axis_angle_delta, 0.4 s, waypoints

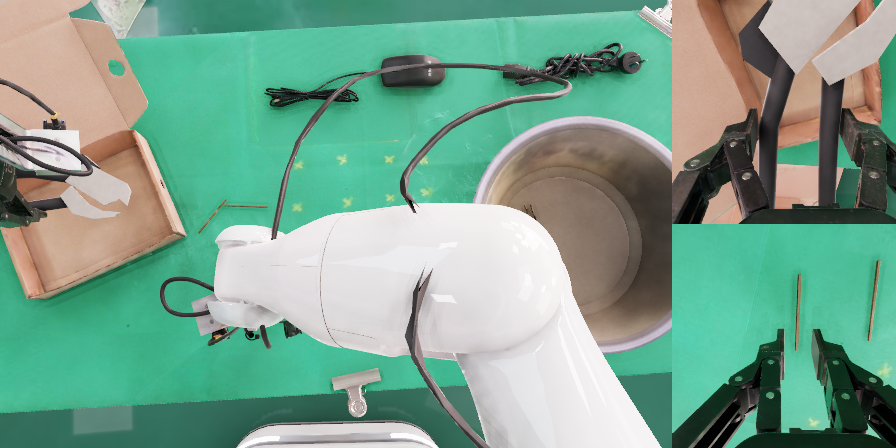R 288 54 34, -1 2 -100, 95 30 0, 22. L 430 372 177, 2 4 -100, -99 -12 -2, 64. Camera 252 -20 953, 16 0 -99, -2 -100 0

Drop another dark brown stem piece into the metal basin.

right position: -0.4 1.3 -2.2; rotation: -0.71 -0.24 -0.66 1.4
left position: 0.0 0.0 0.0; rotation: -0.56 -0.83 -0.04 0.1; gripper: 2.3
